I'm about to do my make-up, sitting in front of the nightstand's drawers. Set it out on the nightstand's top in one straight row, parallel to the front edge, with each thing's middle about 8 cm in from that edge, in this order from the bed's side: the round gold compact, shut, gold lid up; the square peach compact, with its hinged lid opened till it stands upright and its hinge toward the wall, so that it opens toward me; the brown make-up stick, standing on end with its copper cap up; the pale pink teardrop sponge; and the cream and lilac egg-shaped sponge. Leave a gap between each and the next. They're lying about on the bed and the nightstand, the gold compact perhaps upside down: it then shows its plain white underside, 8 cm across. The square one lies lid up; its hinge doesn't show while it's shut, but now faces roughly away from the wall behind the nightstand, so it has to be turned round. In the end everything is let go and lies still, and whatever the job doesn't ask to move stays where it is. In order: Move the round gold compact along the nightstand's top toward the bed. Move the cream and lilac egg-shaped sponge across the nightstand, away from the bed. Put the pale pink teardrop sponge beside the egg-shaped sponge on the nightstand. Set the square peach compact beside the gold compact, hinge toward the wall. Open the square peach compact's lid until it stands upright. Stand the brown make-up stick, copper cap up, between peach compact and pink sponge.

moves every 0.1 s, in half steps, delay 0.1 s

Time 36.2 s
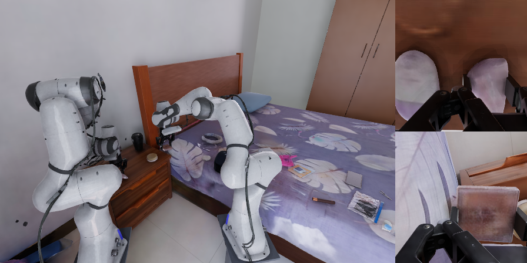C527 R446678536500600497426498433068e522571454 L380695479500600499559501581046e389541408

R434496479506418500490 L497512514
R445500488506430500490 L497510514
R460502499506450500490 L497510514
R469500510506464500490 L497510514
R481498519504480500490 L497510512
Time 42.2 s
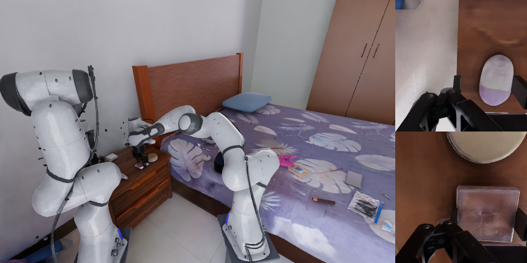C527 R408696510502600499579498439068e505593452 L357677458500600500557500582067e397530384

R488508499502494504490
R488508501502494504490
R488508501502494504490
R488508501502496504490
R490508501502496504490
R490508501502496504490
R490508501502496504490
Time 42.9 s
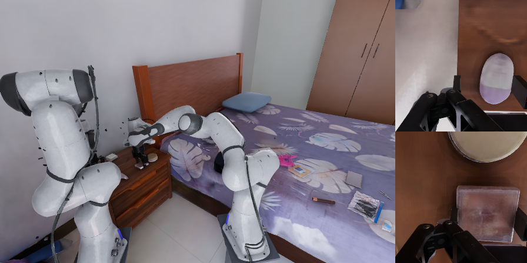C527 R407696510502600499579498439068e505593452 L358676457500600500557500582067e398530383

R490508501502496504490
R490508501502496504490
R492508499
R494508498
R496508496
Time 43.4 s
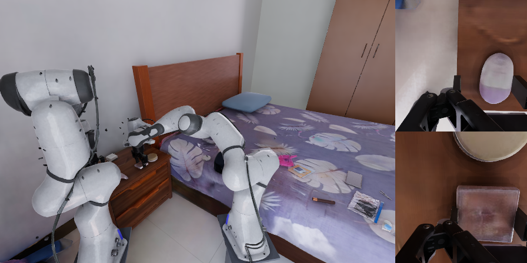C527 R407696510501600500580499440068e504593452 L358676457500600500557500582067e398530383

R498508496
R498508496
R498508496500498502521
R498508496500498502521
R498508496500498502521
R498506496500498500514
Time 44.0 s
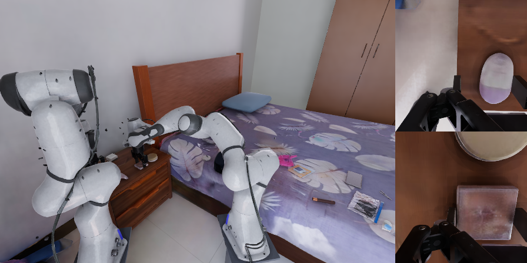C527 R406697510501600500580499440074e504594452 L358676457500600500557500582067e398530383

R500500498500498500505
R500496498
R500494500
R500494500
R500494500
R500492500
R500494500
R500494500
R500488500
R500482500
R504466498
R508450497
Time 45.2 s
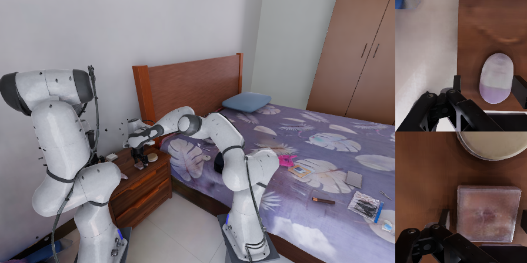C527 R406698510501600500581500441089e504594452 L358676457500600500557500582067e398530383

R524424494500504496500
R541404489501506492500
R573382481501512486500
R598366473501516482500
R630360466502520478500 L506498506
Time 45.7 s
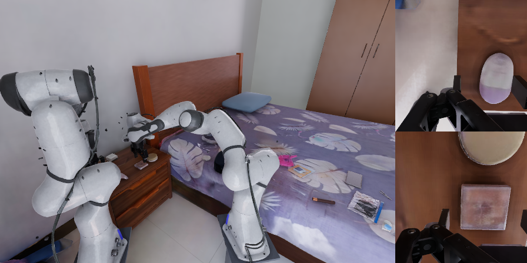C527 R407686512501600504580501440089e507586450 L358676457500600500557500582067e398530383

R652362463504522476500 L511496511
R673378457506524473500 L528492528
R687394454508526471500 L541490545
R701420451508526471500 L561488566498496506500
R707440451508528473500 L574488579499496510500
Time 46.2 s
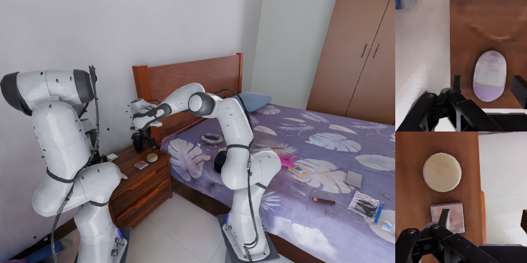C527 R429663512512599508573496432089e518563445 L361675460500600500558500581067e399530384

R715462450508528475500 L581492588497496520500
R719474452508526477500 L581496594498498528500
R717484454511526479500 L577500595499498540523
R714488458513526481500 L575502593502496548523
R710490459513526483500 L573504593508496556521
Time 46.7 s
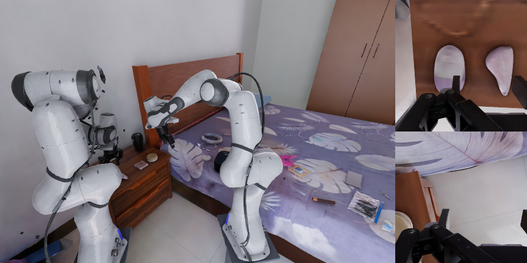C527 R463658509528596510562490422089e531546434 L377673475484599500559510580073e400531389

R706490461513524485500 L571504595514498559511
R702488465513524485500 L574510601526500560500
R702488469513524485500 L574514605534502560500
R701488473515522485460 L576530605544504555500
R699490475515520485460 L578542605552508550500
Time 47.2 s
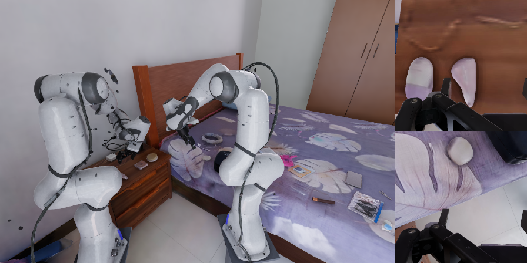C527 R499658508538592509550488414087e541536422 L391673490448585511554522581089e403536401

R697490478515520485460 L573556597557510542500
R695492478515520485470 L567564589559514534500
R693492480515520487480 L554566574552514524500
R689492480515520487489 L541564563547514519500
R687492478513520487500 L528552550537510511500
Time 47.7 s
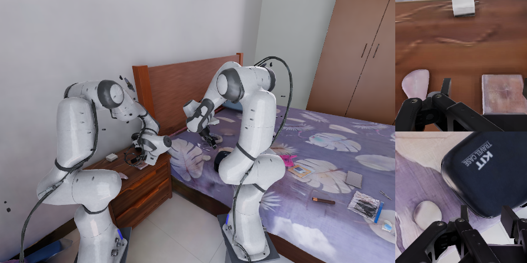C527 R531657508546588510539489409047e547532414 L402679503431562537555511583089e409545417

R685492476513520487500 L521540539529508508500
R680492471513520487500 L514526529518506505500
R678494465513520489500 L512514521512506501500
R675494455511520489500 L509508517508506499500
R673494447511520489500 L507504514506506500500
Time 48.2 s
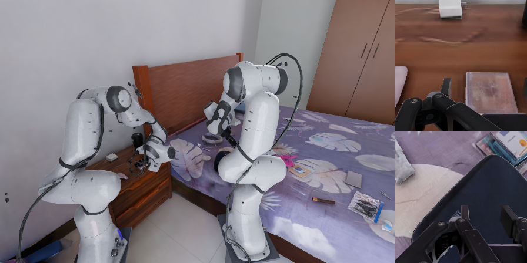C527 R570657507554584508526492404046e553530409 L405686508429551548557502582089e412552425

R670494435509520489500 L509506509506506500500
R665494428509520489500 L509506507506506500500
R660494416509520491500 L509508507504506500500
R656494410509520491500 L509508507504506500500
R651494399509520491500 L509508507504506500500
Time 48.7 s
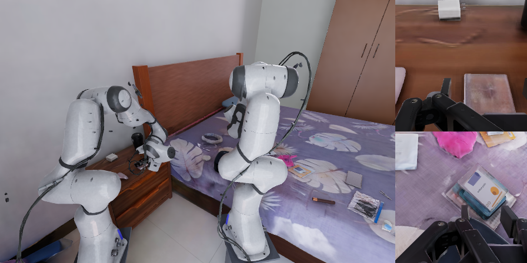C527 R601656499560580504515494401046e558530405 L405685509429551548557502582089e412552425

R644494391509520491500 L509508507504506500500
R636496380509520491500 L509508507504506500500
R629496374509520491500 L508508503
R618498365507520491500 L508508501
R610500362508520493500 L506508500
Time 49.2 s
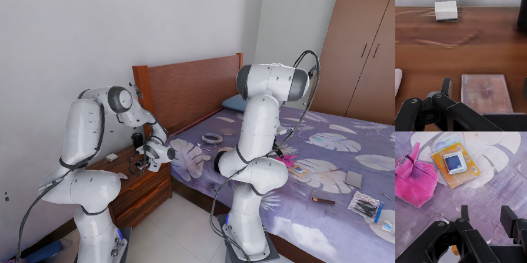C527 R632656481564577498502496400046e562529399 L405686510429550550559501581089e413552425

R596510357508520493500 L502504500
R585520353508520493500
R568542355506520494500
R556558358506520494500
R539578369504520494500
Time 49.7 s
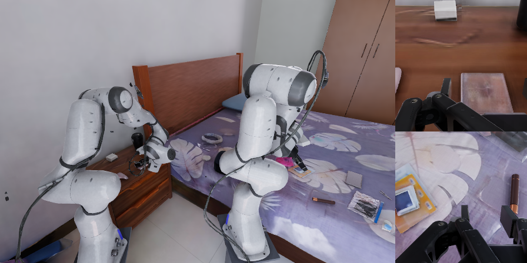C527 R655659452568573490488498401046e566529394 L406686510429549551559501581089e413553425

R529592382504520496500 L502504500
R517594406504518498500 L502504500
R511590425504514498500 L502504500
R506570449502510498500 L502504500
R508554467502508500500 L502504500
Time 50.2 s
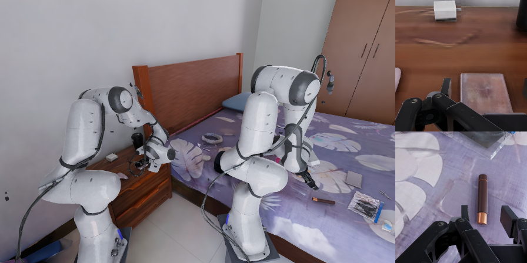C527 R661672433569571484479499402046e572530399 L406686510430549551559501581089e413553425

R507532483504506500500 L502504500
R505518492
R504510496
R502506496
R500504496
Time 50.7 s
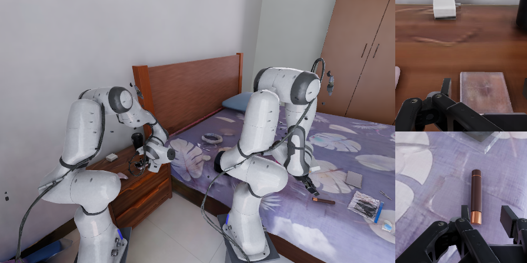C527 R661678429569570482476498403046e577532405 L406687510430550551559501581089e413553426

R500504496
R500504498
R500504498
R498504496
R498506496
R498506496
R498506496
R498506496
R498506496
R498504496
R498504498
hold
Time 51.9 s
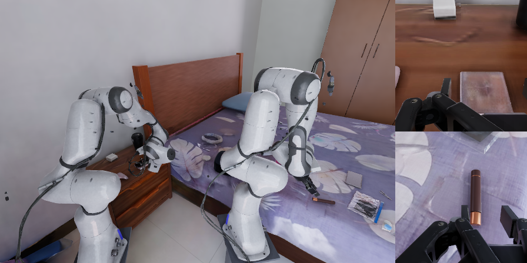C527 R662678428568571482475500403046e577532405 L406687510430550551559500581089e413553426

hold
hold
hold
hold
hold
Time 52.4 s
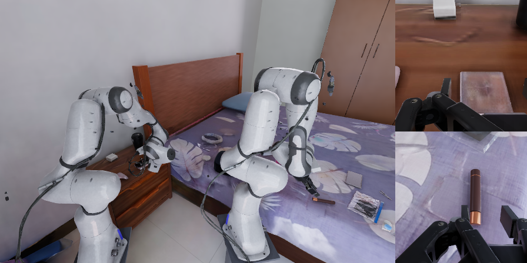C527 R662679428568571483475500403046e577532405 L406687510430550551559500581089e413553426

hold
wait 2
R504504500
R508508499500502500500
R512512499 L500502500
R516514501500504500500
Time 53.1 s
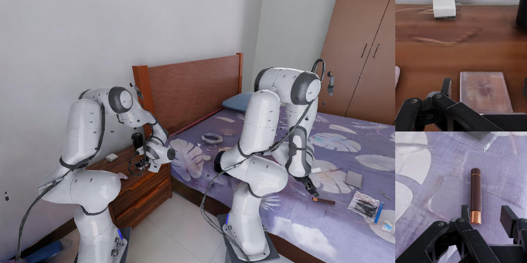C527 R662679428568571483475500403046e578533405 L406687510430550551559500581089e413553426

R518516501 L500504500
R514514503
R514514503 L498506500
R516514503500502500500 L498508502
R516514503 L498510502
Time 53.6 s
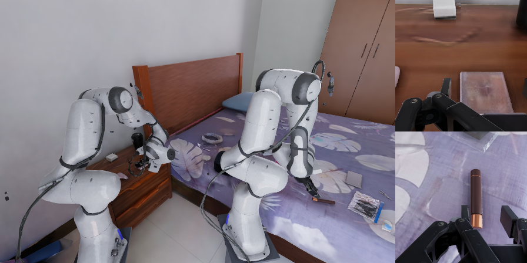C527 R664681428568571481473500404046e580534409 L406687510430550551559500581089e413553426

R518516503500504500500 L498510502
R518516503 L500512502
R514514503 L500510502
R512512503 L500512504
R508510503 L498516504
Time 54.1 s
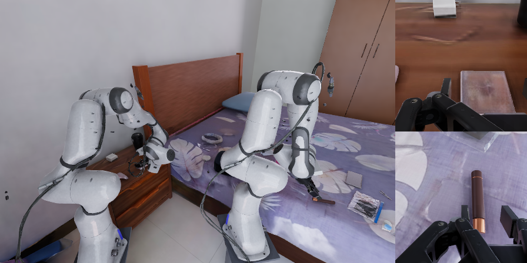C527 R666684428568571480472500404046e583536412 L405688510430550551559500581089e413554427

R508508503 L496520506500498500500
R506506504 L498516504
R508508503 L498518504
R512510501 L498518506
R510508501 L498514504
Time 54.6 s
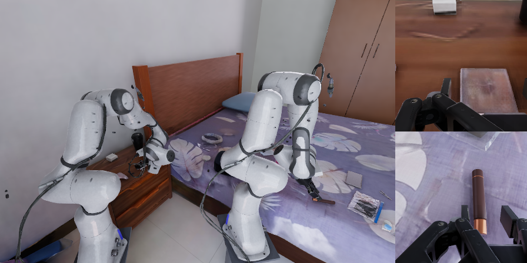C527 R667685428568571480471500404046e584537414 L405691511430550551559500581089e413556428

R514510501 L498512504
R516510501 L500508504
R518512501 L500506502
R520512499 L500504502
R520514499
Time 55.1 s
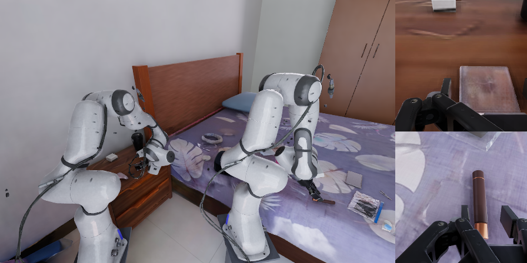C527 R668687427568571480471500404046e586538415 L405692511430550550559500581089e413557429

R516510501
R516510501
R516510501
R518512501
R520512501
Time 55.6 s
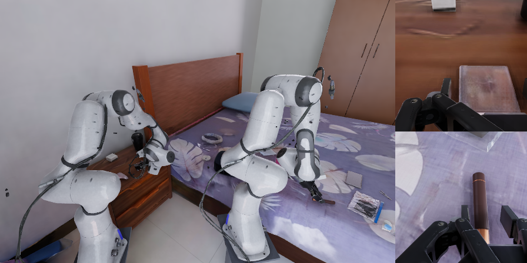C527 R671689426568571480471500404046e588540417 L405693511430550550559500581089e413557430

R518510501
R512510503
R508510503
R506510506
R506510506
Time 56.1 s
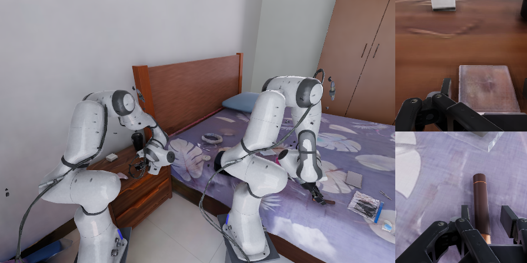C527 R672691426568571480471500404046e590541419 L405693511430550550559500581089e413557430

R506508504
R506508504
R506508504
R506508504
R500500500 L500500500
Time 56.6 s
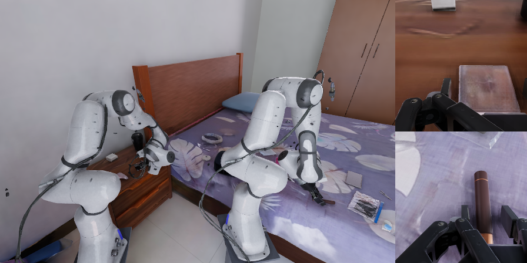C527 R673692426568571480471500404046e591542420 L405693511430550550559500581089e413557430

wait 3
R500498500
R500494500
R500494500
R500494500
R500494500500500500460 L500500500500500500460
R500494500500500500460 L500500500500500500460
R500494500500500500460 L500500500500500500460
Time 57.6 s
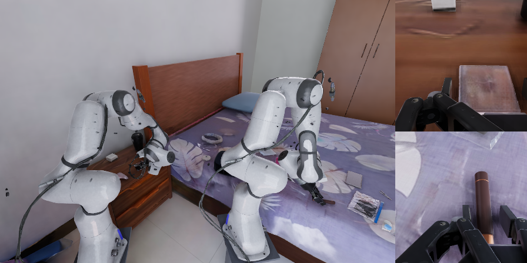C527 R673692426568571480471501404038e591542420 L405693511430550550559501581082e414557430

R498496498500500500467 L500500500500500500460
R498496498500500500477 L500500500500500498460
R498496498500500500481 L500500500500500498460
R498496498500500500481 L500500500500500498460
R498496498500500500481
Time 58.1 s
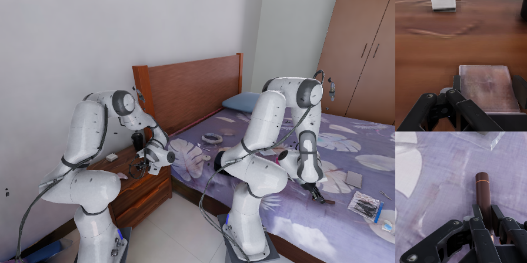C527 R673692426568571480471501404019e591542420 L405693511430550551558500581067e413557430

R498496498
R498496498
R498496498
R498496498
R496492498 L500498500496500496490
R494486498 L500496500493500492490
R490470503 L500492500489500485490
R488456507 L498490498482500479490
R479430520506502500490 L498488496476500472490
R470410532510502497490 L495486492471500466490
R458386551520504497490 L495482490465500458490
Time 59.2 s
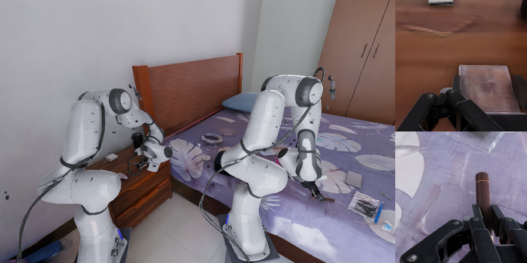C527 R672689427568571481471502404019e589540417 L405692513434557549559499581067e411555428

R449370564526506494490 L495480490463502455490
R438356579536508493490 L495480490460502451490
R432348587542508493490 L495480492462502451490
R425350596544508495490 L498480496462502451490
R421354600546510497490 L502482500464504450490
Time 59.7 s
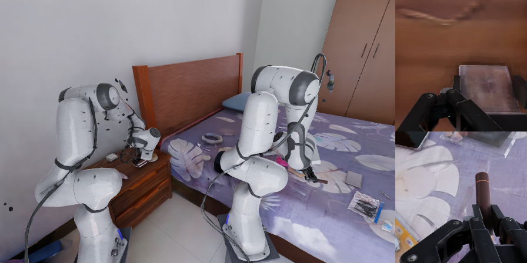C527 R663666442569572493468522408019e571530397 L402690513456584531557500582067e399549422

R413372605546510499490 L502484504464504450490
R408388607544510499490 L502484506466506450490
R400416608542512503490 L505488508466506448490
R394438608542514503490 L505494512466506446490
R384464609541518507490 L505500512464504446490
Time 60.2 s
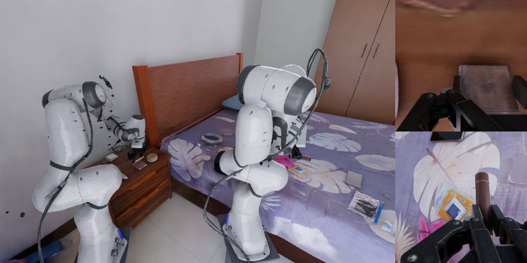C527 R649645463569571511464547419019e557529379 L400687513481597512557501582067e389549419

R378480607539518507490 L507502514464504446490
R371492604539520511490 L511502515464504446490
R367496600537520511490 L513502517464504444490
R362500590537520515490 L515500519466504446490
R358500587535520515490 L516500521468504448490
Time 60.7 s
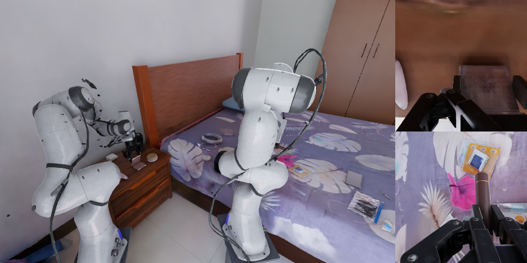C527 R621640486565571528455565439019e555530377 L396687513513598488557502582067e374558422

R353502577536520519490 L518498521473504454490
R349504571534520520490 L519498519477504458490
R342504564534520522490 L521498516483502463490
R338504558532520524490 L523498514486502469490
R333504550530520526490 L525496510490502477490
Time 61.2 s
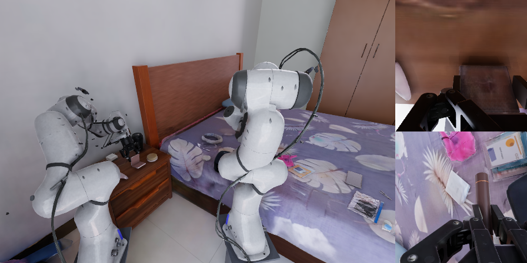C527 R594640499558571540443571458019e553529378 L395688515531592475558503582067e366569427

R331504546530520528490 L525496508495502482490
R329504541528520530490 L527496508497502486490
R326506537526520532490 L527496506499502488490
R324506533525520534490 L524496504499504488490
R322508531525518536490 L524496502497504488490
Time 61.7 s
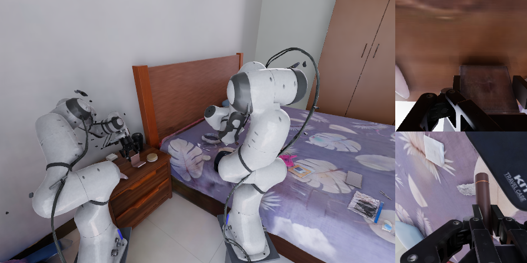C527 R557640506546571553425563480019e552529379 L395688516536589472558502582067e365573428

R320508531523518538490 L524494502497502488490
R318510533521518541490 L524494502497502490490
R314512534517516545490 L524494502499502490490
R310514536515516547490 L524494502499502490490
R306520538514514549490 L524494502499502490490
